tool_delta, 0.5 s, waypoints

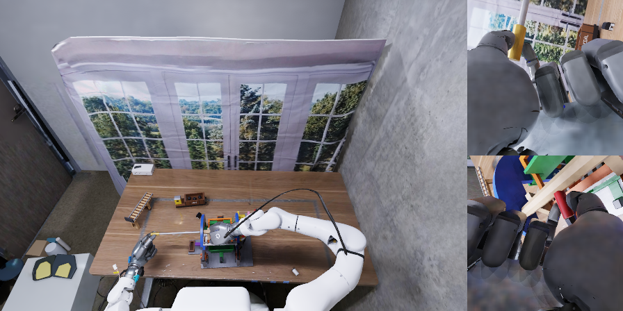R -79 1101 543, -7 78 62, 100 7 3, 11, tips -67 -152 223, -66 -169 224, -35 -148 128, -15 -150 123, 1 -156 117. L -391 1100 554, 77 -43 47, -8 66 75, 12, tips -53 160 216, -54 180 218, -27 155 120, -5 155 118, 13 161 109. Camera 1312, -1 71 70, 100 1 0

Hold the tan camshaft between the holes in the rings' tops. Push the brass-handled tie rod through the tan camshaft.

R499499499500500500489t500500500i500500500m500500500 L507500506500500500488t500500500i500499500m500500500l500500500
